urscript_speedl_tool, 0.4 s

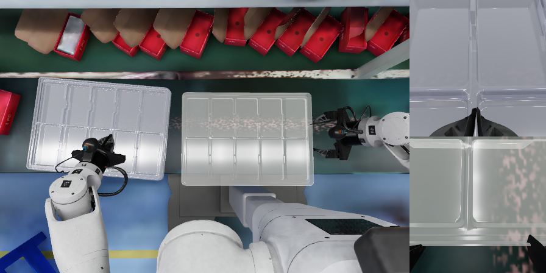R 356 843 69, -46 89 0, 0 0 100, 82. L -293 825 67, 6 77 64, 100 0 -9, 5. Camera 870, 0 100 8, 100 0 0

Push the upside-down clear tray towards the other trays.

speedl(in_tool([0.020, -0.009, 0.011, -0.03, 0.02, 0.04]), a=5) # right
rq_move(0) # right
speedl(in_tool([0.000, 0.000, 0.000, 0.00, 0.00, 0.01]), a=5) # left
rq_move(255) # left
